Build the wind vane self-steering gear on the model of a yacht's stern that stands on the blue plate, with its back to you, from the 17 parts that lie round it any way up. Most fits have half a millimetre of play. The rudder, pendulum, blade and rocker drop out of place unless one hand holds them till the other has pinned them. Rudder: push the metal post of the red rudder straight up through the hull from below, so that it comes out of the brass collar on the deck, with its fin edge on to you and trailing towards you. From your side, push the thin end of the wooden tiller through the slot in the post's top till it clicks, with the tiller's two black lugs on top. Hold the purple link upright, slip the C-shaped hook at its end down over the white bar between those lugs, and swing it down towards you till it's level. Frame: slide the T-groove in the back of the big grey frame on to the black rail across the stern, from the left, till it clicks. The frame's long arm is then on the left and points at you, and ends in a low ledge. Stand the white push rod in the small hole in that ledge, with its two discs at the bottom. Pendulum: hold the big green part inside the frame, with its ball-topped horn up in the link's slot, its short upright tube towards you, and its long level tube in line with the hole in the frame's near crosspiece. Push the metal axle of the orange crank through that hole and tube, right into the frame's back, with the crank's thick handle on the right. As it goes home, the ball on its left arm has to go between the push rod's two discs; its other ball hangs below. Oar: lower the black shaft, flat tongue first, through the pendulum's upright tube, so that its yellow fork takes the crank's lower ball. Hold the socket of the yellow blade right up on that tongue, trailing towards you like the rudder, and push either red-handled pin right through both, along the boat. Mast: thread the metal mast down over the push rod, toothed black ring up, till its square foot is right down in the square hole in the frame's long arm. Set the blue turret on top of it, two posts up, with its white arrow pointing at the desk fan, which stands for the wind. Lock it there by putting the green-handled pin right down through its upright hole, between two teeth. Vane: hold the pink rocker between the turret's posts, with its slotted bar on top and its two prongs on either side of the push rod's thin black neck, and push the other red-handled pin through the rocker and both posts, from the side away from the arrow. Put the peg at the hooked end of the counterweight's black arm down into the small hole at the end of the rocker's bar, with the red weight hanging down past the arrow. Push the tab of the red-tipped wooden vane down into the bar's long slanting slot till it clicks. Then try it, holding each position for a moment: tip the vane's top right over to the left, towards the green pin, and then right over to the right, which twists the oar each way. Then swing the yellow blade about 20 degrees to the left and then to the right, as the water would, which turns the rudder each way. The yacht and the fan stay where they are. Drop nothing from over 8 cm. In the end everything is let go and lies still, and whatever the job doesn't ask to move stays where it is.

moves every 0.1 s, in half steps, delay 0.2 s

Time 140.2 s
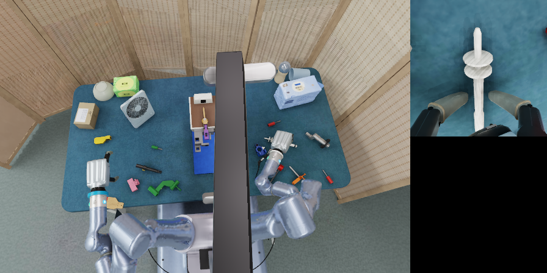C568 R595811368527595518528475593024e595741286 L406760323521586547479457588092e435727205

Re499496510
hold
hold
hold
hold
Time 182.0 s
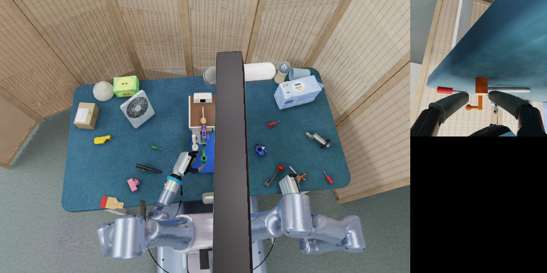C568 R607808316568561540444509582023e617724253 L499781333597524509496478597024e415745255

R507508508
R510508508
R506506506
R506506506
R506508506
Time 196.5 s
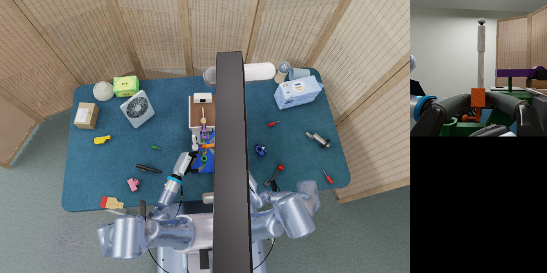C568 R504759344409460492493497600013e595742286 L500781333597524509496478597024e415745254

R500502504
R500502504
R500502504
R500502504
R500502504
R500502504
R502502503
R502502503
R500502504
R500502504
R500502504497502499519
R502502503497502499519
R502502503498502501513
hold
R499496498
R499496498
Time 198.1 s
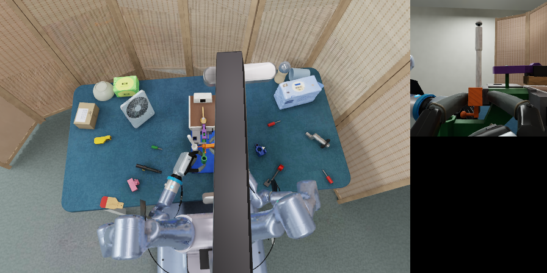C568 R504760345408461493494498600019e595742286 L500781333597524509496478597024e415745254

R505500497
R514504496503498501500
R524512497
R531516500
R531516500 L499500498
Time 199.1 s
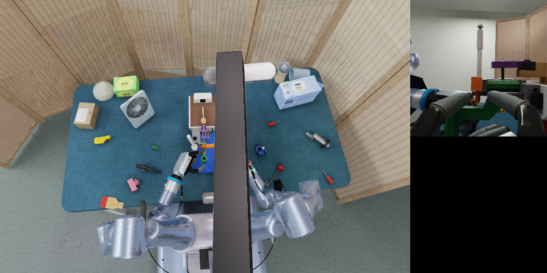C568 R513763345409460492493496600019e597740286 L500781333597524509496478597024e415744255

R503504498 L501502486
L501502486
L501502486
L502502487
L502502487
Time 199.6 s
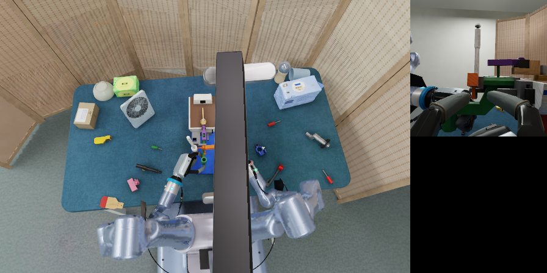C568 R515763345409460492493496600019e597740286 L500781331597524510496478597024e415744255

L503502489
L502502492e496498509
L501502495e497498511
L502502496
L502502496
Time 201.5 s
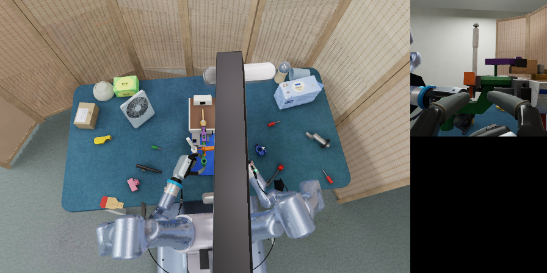C568 R515764345408461492493496600019e598740286 L500780329597524509496477597027e414744255

L493502504
L495502503
L498500504
L489498502
L484496500
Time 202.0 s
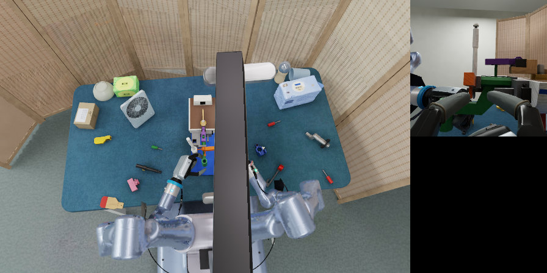C568 R515764345408461492493496600019e598740286 L500780329597524509496477597030e414744255

L473496498
L469494495
L477498497
L482500497
L482498494
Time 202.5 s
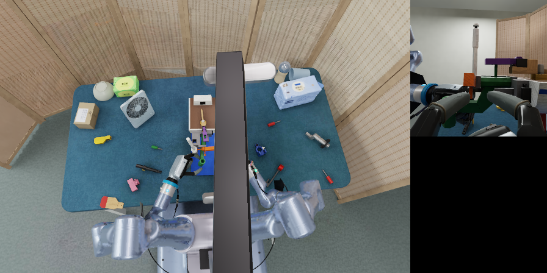C568 R515764345408461492493496600020e598740286 L495779329597523510495477597031e411742255

L481498495
L485500495
L485502495
L485502495
L485502495
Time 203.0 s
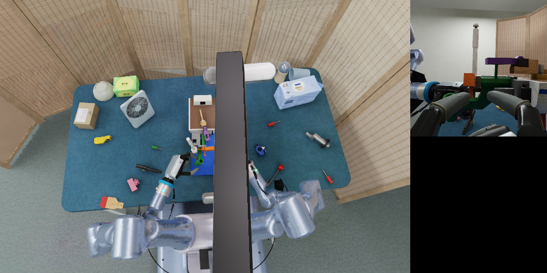C568 R515764345408461492493496600020e598740286 L491778329597523510495477597031e408740254

L490502495
L496502498
hold
hold
hold
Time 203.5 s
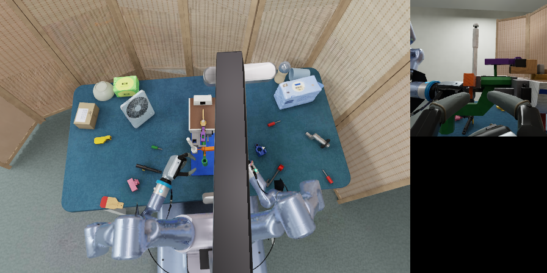C568 R515764345408461492493496600020e598740286 L489778329597524510496477597032e406738254

hold
R529502501501502490500 L473506498500500512500
R559506504504506479500 L446510500498500524500
R564506505504506479500 L441510503498498524500
R560504503505506474500 L445512503498500527500
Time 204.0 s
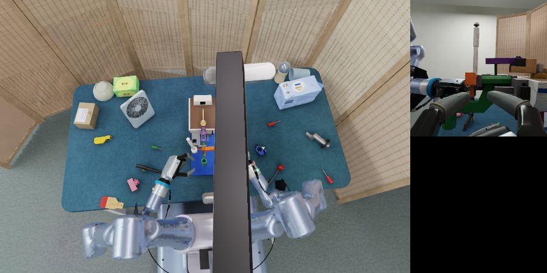C568 R518764345407465492494495600020e600738285 L486778328595529510497477597032e404736253

R560504503505508466500 L445514503497500534500
R564502505506510464500 L444512504498500539500e472460466
R559500504507508465500 L450512502497500537500e481466460
R556498503507508465500e541452468 L453512500498500539500
R554498505506510464500e539452464 L454512502497498537500
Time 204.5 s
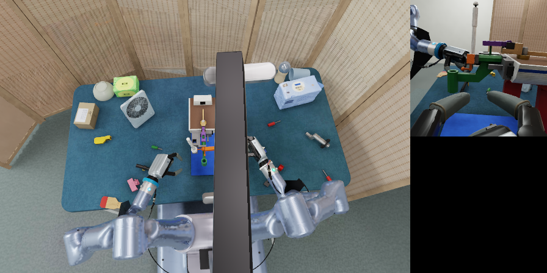C568 R532766346401490497498491600020e612728282 L473781329584553510503477597032e396727249

R551498504505510466500 L459510502496498535496
R550498505505508466500 L461510501496500535500
R547498504507508465500 L461508501496500535500
R547496504507508465500 L462508502497498534500
R546498502505510466500 L465506500496498533500e506500480
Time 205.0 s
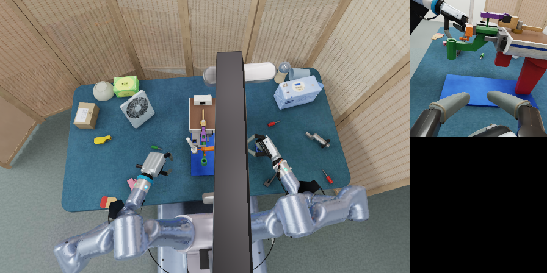C568 R545766346403523505501485599020e621716276 L462784330559580509512481597032e394721241

R547498504505510466500e514468466 L465508500496498533500e499498498
R546498502505510466500 L468506501497498530500
R547498504507508465500 L464508503496498533500
R546498502506508468500 L462510502497498534500
R547496504506510468500 L463510501497498534500
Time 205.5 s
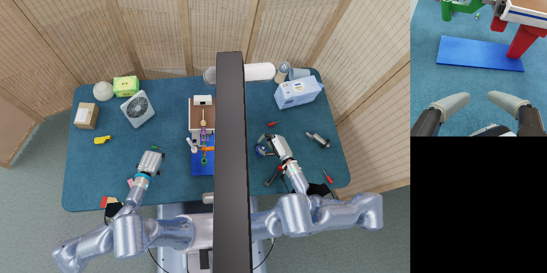C568 R559767347418556516502476597020e625706268 L450787330524597508518488598032e394720240

R550496505508510467500 L459512502497498537500
R550496505508508467500 L460512503498498536500
R556498503507508465500 L455516504498500536500
R551496504506508471500 L457516503498500532500
R535496504505506481500e499494479 L471512502498498520500
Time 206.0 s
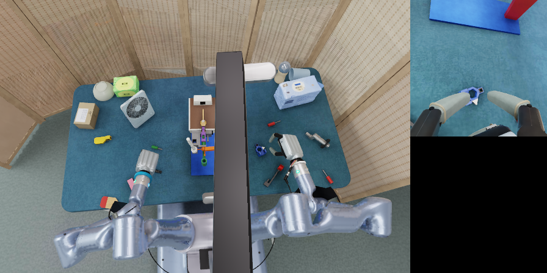C568 R572768348442577525500469595020e627701264 L439790331490599506520496598032e393721248

R527496502504504488500e500498481 L479514501500498512500
R524498502503504489500 L478518502500500512500
R525500503503504489500 L478516502499500510500e498500513
R521498504502502492500 L483512503500500507500e498498513
R517498501501502495500 L485508502500502507500
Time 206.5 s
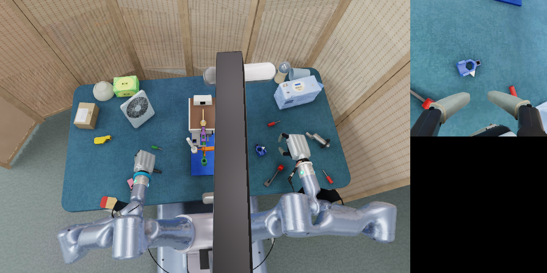C568 R581767348457585530499466594020e627699260 L431794331474596505520500598032e394723251

R515498502501502495500 L487508501500500507500
R514500503503502493500 L489508502500500507500
R514498503503502493500 L489508502
R513498502501502495500 L489508502500500504500
R508498502 L493506500
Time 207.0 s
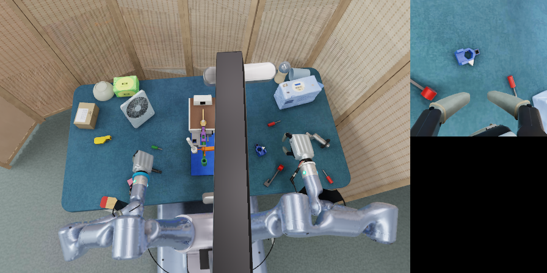C568 R586768349462587532499465594020e627698260 L427796332468595505520501598032e394723253

R504498502 L500502500
hold
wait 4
L498514501500502500511
L497526502501502502511
L497528502499502503506
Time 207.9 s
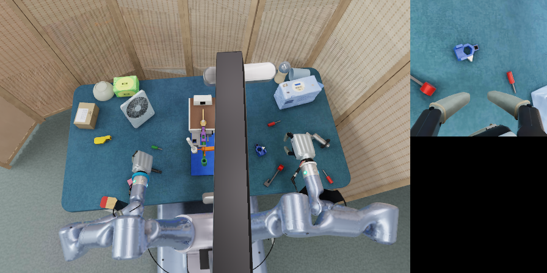C568 R587767349464587533499464593020e627697259 L426797332466594505520502598032e394723253

L501518502
L499512503
L498512501
L496514500
L497512499
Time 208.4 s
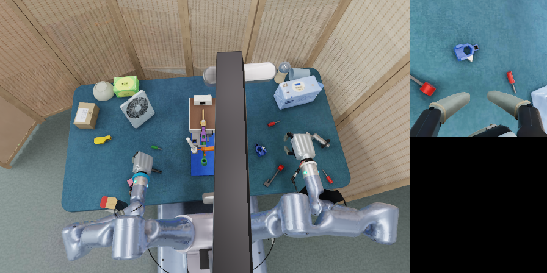C568 R587767349464587533499464593020e627697259 L425802332465594505520502598034e395726253

L497512499
L497514499
L499510498
L502504499500502500462
L502502499500500500462
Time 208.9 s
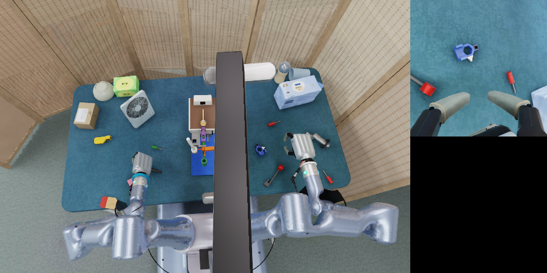C568 R587767349464587533499464593020e627697259 L424805333465594506520502598034e396726253

L499502498500500500488
L499502498500500500488
L499502498498500501488
hold
hold
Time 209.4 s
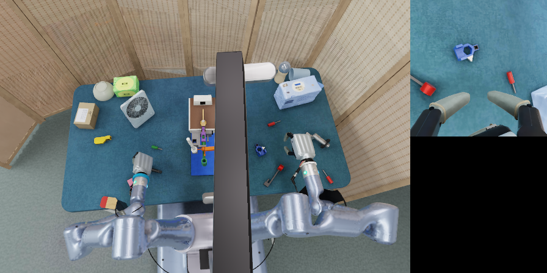C568 R587767349464587533499464593020e627697259 L425805333465594506521501598017e396727253

hold
hold
L503474493500504500490
L508446490501508502490
L515422486504518507490
L520414479505524511490
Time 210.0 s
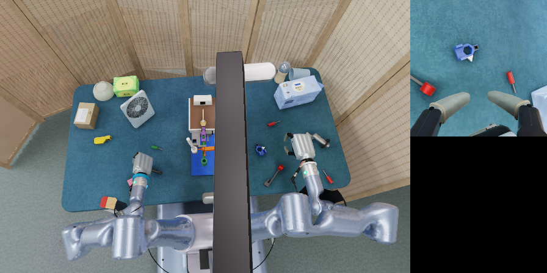C568 R587767349464587533499464593020e627697259 L425802332465594506523502597017e394724253

L518428480508530516490
L513446483510532517490
L511456479510534517490
L512454481512536516490
L514450480515536517490
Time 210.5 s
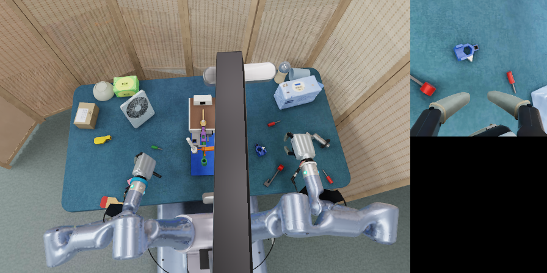C568 R587767349464587533499464593020e627697259 L430786327459589518542501591017e388712250

L515450479516534518490
L519448481518534517490
L523446484518534517490
L525444487519534516490
L529444487521532515490
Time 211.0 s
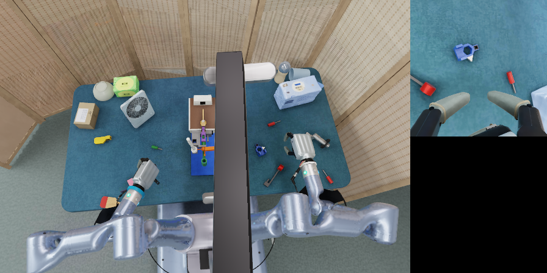C568 R587767349464587533499464593020e627697259 L434774322457579543570498572017e385697246

L534442491524532516490
L537444492524532513490
L541442494525530510490
L544444495526530512490e502480496
L542450496528530511490e501488497
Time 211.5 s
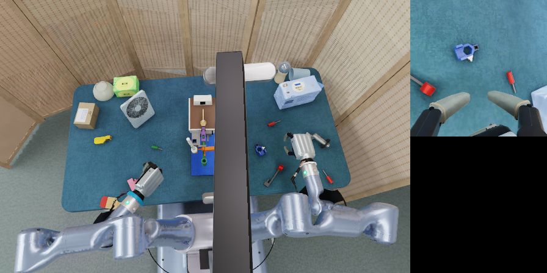C568 R587767349464587533499464593020e627697259 L442761318463564568587497549017e385688248

L536460494527530509490
L533466496529528508490
L533468496529528508490
L536470497530528507490
L538470498532528506490
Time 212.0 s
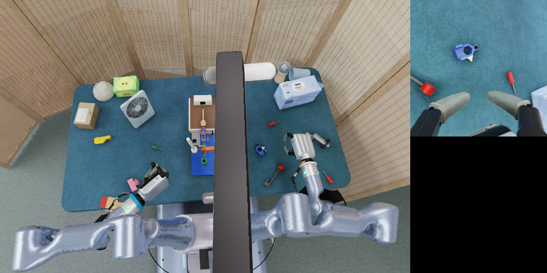C568 R587767349464587533499464593020e627697259 L451751317478543587597498526017e385686250

L542472500533526504490
L543472502534526503490
L547474504533526501490
L551474507533526501490e503542517
L563476511532524499490e506552517
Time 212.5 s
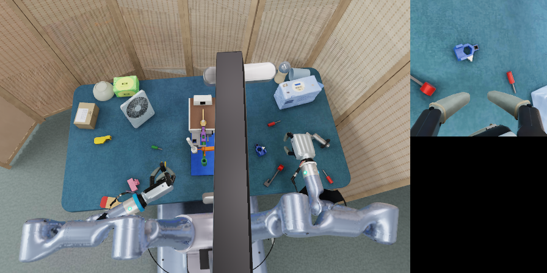C568 R587767349464587533499464593020e627697259 L460746317497518598600500503017e384692255

L571480513532520499490
L549486508521514499490
L549492512509506499490
L561494519
L575492523
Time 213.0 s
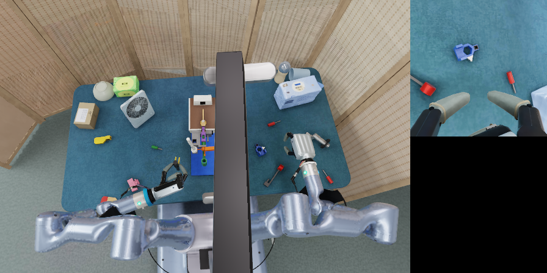C568 R587767349464587533499464593020e627697259 L473742319513496599599501487017e386703260

L546494514
L542496515
L548500518e515542505
L552496515e518546503
L541496513
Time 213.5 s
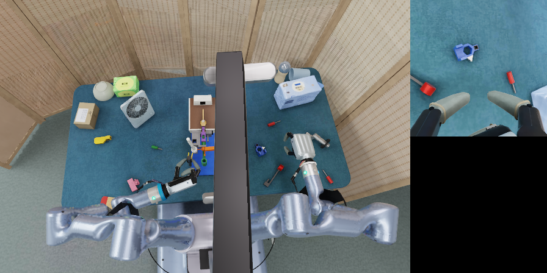C568 R587767349464587533499464593020e627697259 L485743324513496599599502487017e388710264

L527496509
L523496507
L521496508
L520496506
L518496506
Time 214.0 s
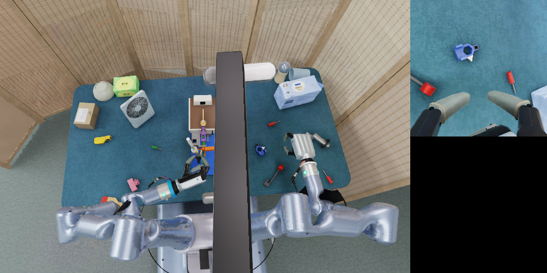C568 R587767349464587533499464593020e627697259 L494743327513496599599501487017e391718265

L515496505
L516496507
L516496507
L512496504
L507494500
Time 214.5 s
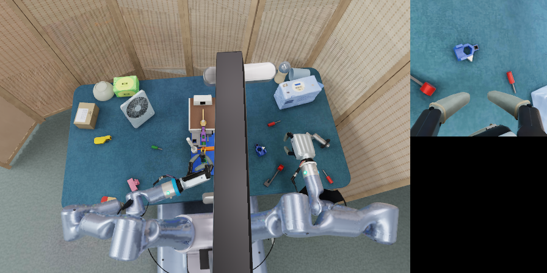C568 R587767349464587533499464593020e627697259 L498744329513496599599501487017e393721267

L504494500
L503492501
L503492501
L503492501
L502496499
